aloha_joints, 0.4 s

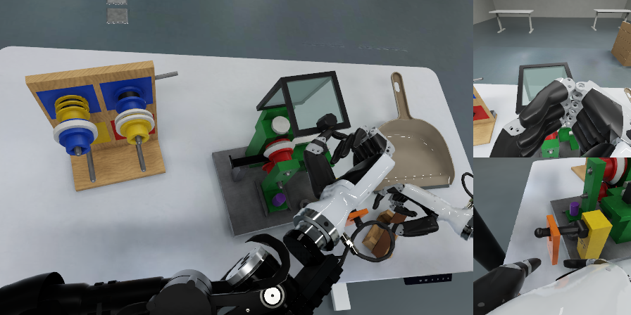R joints -8 -24 89 84 -118 33 20, 302 -236 105, -4 87 -48, 100 1 -8, 29, tips -33 99 196, -38 152 215, -44 110 161, -64 116 153, -85 122 146. L joints -38 7 -20 -114 -119 -36 -16, 378 -42 330, 93 5 -36, 6 -100 0, 0, tips 40 119 192, 43 156 203, 46 120 151, 68 124 144, 89 128 137. Camera 146 195 762, 39 -19 -90, -7 -98 18
[-0.665, 0.115, -0.342, -1.982, -2.076, -0.634, -0.284, 0.00, 0.040, 0.119, 0.192, 0.043, 0.156, 0.203, 0.046, 0.120, 0.151, 0.068, 0.124, 0.144, 0.089, 0.128, 0.137, -0.142, -0.423, 1.551, 1.467, -2.061, 0.570, 0.344, 0.30, -0.033, 0.099, 0.196, -0.038, 0.152, 0.215, -0.044, 0.110, 0.161, -0.064, 0.116, 0.153, -0.085, 0.122, 0.146]

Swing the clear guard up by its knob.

[-0.717, 0.134, -0.409, -1.979, -2.133, -0.595, -0.312, 0.00, 0.040, 0.119, 0.192, 0.043, 0.155, 0.203, 0.046, 0.120, 0.151, 0.068, 0.124, 0.144, 0.089, 0.128, 0.137, -0.142, -0.423, 1.551, 1.467, -2.061, 0.570, 0.344, 0.35, -0.033, 0.100, 0.196, -0.038, 0.152, 0.215, -0.044, 0.110, 0.161, -0.064, 0.116, 0.153, -0.085, 0.122, 0.146]
